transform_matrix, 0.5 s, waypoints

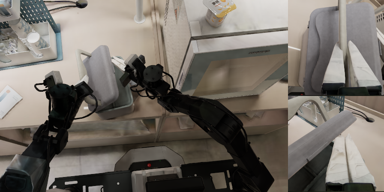R 453 115 231, 69 71 -12, 72 -69 1, 0. L 380 220 249, 83 -23 -51, 11 -82 56, 10. Camera 41 51 1018, 32 -3 -95, -10 -99 0
right matrix: 0.080 0.721 0.688 0.453 0.096 -0.693 0.715 0.115 0.992 0.008 -0.125 0.231; gripper: 0.000
left matrix: 0.550 0.113 0.827 0.380 0.521 -0.821 -0.234 0.220 0.653 0.560 -0.510 0.249; gripper: 0.010

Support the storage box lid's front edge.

right matrix: 0.080 0.718 0.692 0.453 0.094 -0.696 0.712 0.119 0.992 0.009 -0.123 0.232
left matrix: 0.550 0.112 0.828 0.376 0.518 -0.823 -0.232 0.221 0.656 0.556 -0.511 0.250; gripper: 0.058
